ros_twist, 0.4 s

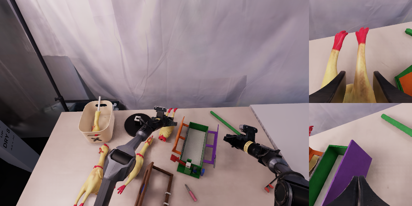R 389 -335 166, 79 24 -57, 0 -92 -40, 0. L 576 -47 100, 66 -54 -52, -49 -84 25, 35. Camera -63 51 894, 70 -1 -71, -3 -100 -2

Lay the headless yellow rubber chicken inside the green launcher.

right_twist: {linear: {x: 0.000, y: 0.000, z: 0.000}, angular: {x: 0.00, y: 0.00, z: 0.00}}
right_gripper: {position: 0.000}
left_twist: {linear: {x: 0.028, y: -0.023, z: -0.021}, angular: {x: 0.00, y: 0.00, z: 0.00}}
left_gripper: {position: 0.036}
